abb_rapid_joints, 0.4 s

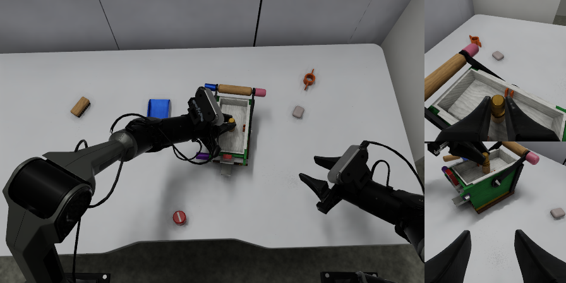R joints -17 67 -18 -99 -47 53, 247 -210 152, 58 63 -52, 73 -68 0, 46. L joints -28 115 -64 71 -31 -42, 379 -33 118, 34 -80 -49, -93 -38 -1, 16. Camera 9 2 853, 40 0 -92, -1 -100 -1
T_ROB_R: MoveAbsJ [-17.4,66.6,-18.2,-98.6,-47.3,53.4], vmax, fine, tool0;
T_ROB_R: g_MoveTo 46.1;
T_ROB_L: MoveAbsJ [-27.6,114.8,-63.7,70.8,-31.2,-42.1], vmax, fine, tool0;
T_ROB_L: g_MoveTo 15.6;

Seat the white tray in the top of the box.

T_ROB_R: g_MoveTo 46.5;
T_ROB_L: MoveAbsJ [-27.7,114.8,-64.4,74.0,-30.1,-45.7], vmax, fine, tool0;
T_ROB_L: g_MoveTo 42.9;
